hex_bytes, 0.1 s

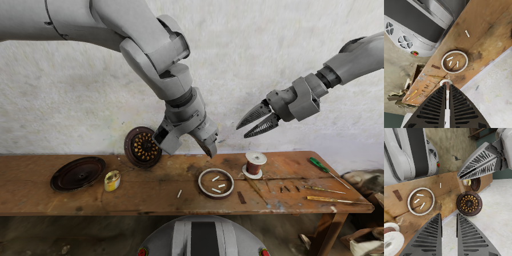R 173 279 454, -68 71 19, -69 -70 20, 34. L 53 314 376, 33 88 35, -60 -9 80, 7. Base. Camera 595, -1 51 86, 100 2 0

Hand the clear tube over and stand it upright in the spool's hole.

8D689F7ED7DE874748B32800800800800800800F7A800800800
